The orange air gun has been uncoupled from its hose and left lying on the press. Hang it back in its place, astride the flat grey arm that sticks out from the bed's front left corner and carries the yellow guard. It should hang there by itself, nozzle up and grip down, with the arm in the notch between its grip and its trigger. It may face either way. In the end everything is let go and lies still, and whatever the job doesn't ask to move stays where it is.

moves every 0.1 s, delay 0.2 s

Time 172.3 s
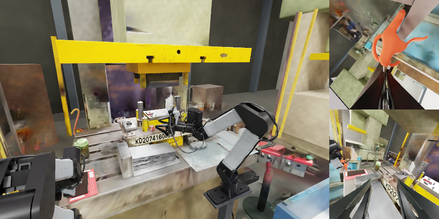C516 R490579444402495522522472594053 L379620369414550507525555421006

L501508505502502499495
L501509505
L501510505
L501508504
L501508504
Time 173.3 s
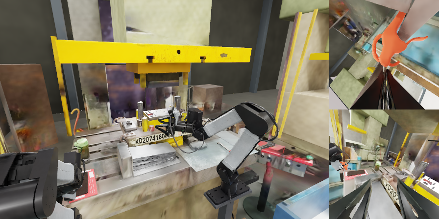C516 R490579444402495522522472594053 L379625369413549507525556421006

L502512503
L500500500500500500495
L500500500
hold
hold
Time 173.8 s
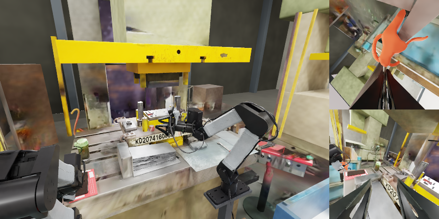C516 R490579444402495522522472594053 L378625369412547506525558422006

L501501501
L501501502
L501501501500501499540
L501501502500501499540
L501501502500501499532
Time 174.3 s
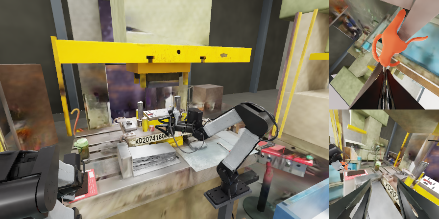C516 R490579444402495522522472594053 L378625369412547506525557422012

L501501502500501499506
L501501502
L502501502
L501501502
L501501502
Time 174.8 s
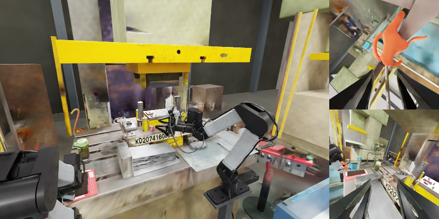C516 R490579444402495522522472594053 L378625369412547506525558422050

L510496502500506499500
L518491502500510499500
L526485503499515499500
L530486502496518498500
L531485501493519498500
L531480503492521498500
L531474506492522498500
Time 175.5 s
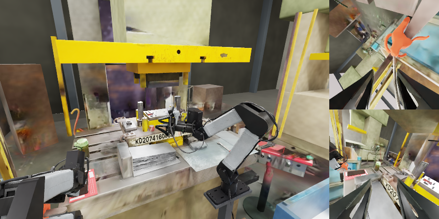C516 R490579444402495522522472594053 L384618371413544522513563424050

L531472507492523498500
L523486504491517498500
L514499500491510498500
L507509498492505498500
L506508499494504498500
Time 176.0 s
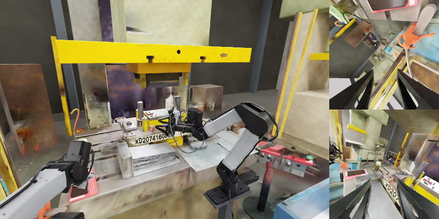C516 R490579444402495522522472594053 L394605374420543542494563423050

L505506501496504498500
L505505502497504498500
L505504502497504498500
L505504503497504498500
L505504503498504497500
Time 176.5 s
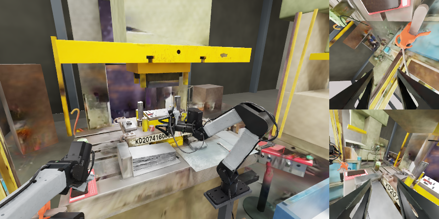C516 R490579444402495522522472594053 L394606373420544540493560420050

L505504503498503497500
L505504503498503497500
L505503503498503498500
L505503502498503498500
L505503503499503498500
L505503503499503498500
L504503503499503498500
L504503503499503498500
